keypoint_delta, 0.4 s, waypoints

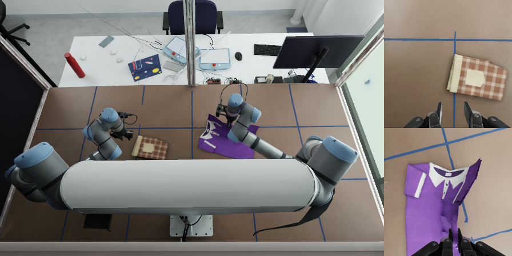R 226 1374 705, 1 100 3, 27 -4 96, 12. L -449 1327 582, 0 100 0, 100 0 0, 44. Camera 1544, -2 90 44, 100 2 0

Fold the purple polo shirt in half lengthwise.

R454525398519499547512494523 L500500500496500500505500500
